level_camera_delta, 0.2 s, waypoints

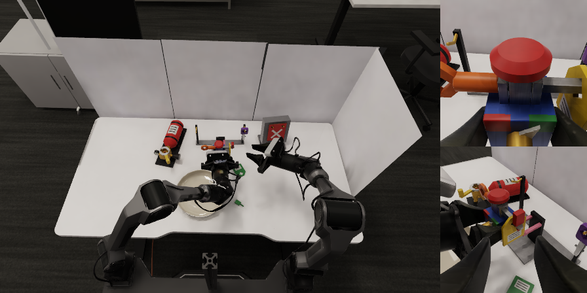R 128 802 515, -79 33 51, 55 1 84, 36. L 7 894 557, -3 37 93, 100 -2 4, 48. Camera 1028, 1 83 55, 100 -1 0

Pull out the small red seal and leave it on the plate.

R500501499500501499499 L504508508498502502489
